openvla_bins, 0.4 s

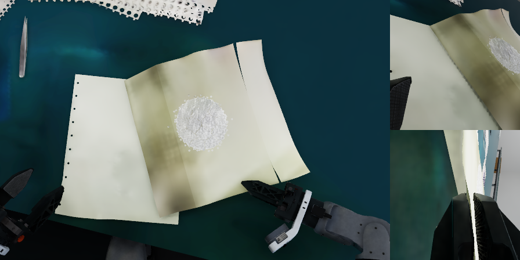R 96 101 634, -89 -35 30, -16 -36 -92, 3. L -240 81 540, 54 -71 46, 80 25 -55, 81. Camera 695, 6 -20 -98

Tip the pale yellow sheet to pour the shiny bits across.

128 128 128 128 128 128 0 128 128 128 128 128 128 254
